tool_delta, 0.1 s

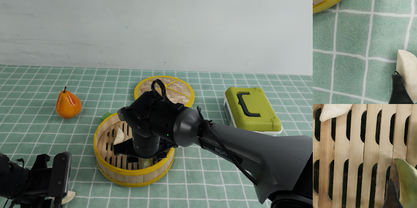R -14 482 334, -1 97 25, 99 -3 16, 38. L -212 506 239, 27 94 23, 9 22 -97, 32. Camera 530, 2 67 74, 100 -2 0

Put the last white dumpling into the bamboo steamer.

R500500504500500500501 L500499501500499500489
